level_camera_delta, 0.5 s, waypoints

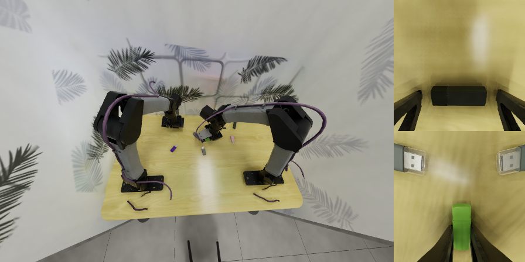R 103 632 298, -8 100 -3, -42 -1 91, 18. L -132 631 379, -2 100 9, 100 2 -2, 81. Camera 645, 2 88 48, 100 -3 0

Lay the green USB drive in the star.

R500499499500500500527 L502499503501501498493
